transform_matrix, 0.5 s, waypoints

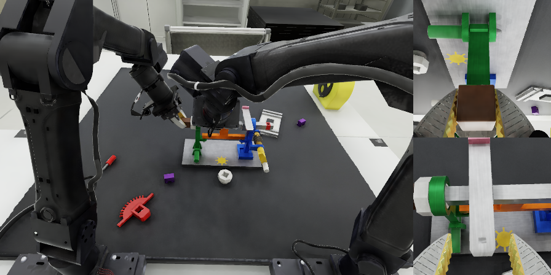R 302 18 187, 66 2 -75, -1 -100 -3, 37. L 362 104 132, -1 -55 -84, 100 0 -1, 22. Camera -155 38 522, 76 -1 -65, 2 -100 4
right matrix: 0.749 -0.009 0.663 0.302 -0.028 -0.999 0.018 0.018 0.662 -0.032 -0.749 0.187; gripper: 0.037
left matrix: -0.007 1.000 -0.013 0.362 0.835 -0.001 -0.550 0.104 -0.550 -0.015 -0.835 0.132; gripper: 0.022

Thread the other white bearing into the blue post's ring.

right matrix: 0.798 -0.249 0.548 0.246 -0.244 -0.966 -0.084 0.017 0.550 -0.066 -0.832 0.158; gripper: 0.064
left matrix: -0.007 1.000 -0.013 0.362 0.835 -0.001 -0.550 0.105 -0.549 -0.014 -0.835 0.132; gripper: 0.000
